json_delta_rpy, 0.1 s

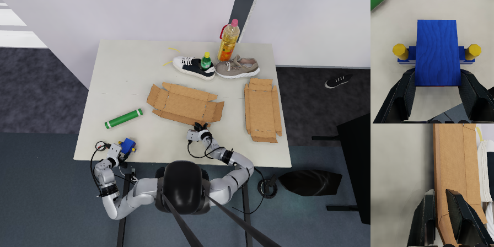R 343 -50 32, 73 44 -52, 63 -14 76, 14. L 175 314 36, 65 -28 -71, -39 -92 0, 46. Camera 14 4 1000, 33 0 -95, 6 -100 2

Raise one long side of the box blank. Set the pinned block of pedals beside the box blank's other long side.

{"right": {"position": {"x": -0.3, "y": -0.2, "z": -0.5}, "rotation": {"roll": -0.1, "pitch": 0.1, "yaw": 0.0}, "grip": 0.00}, "left": {"grip": 0.00}}
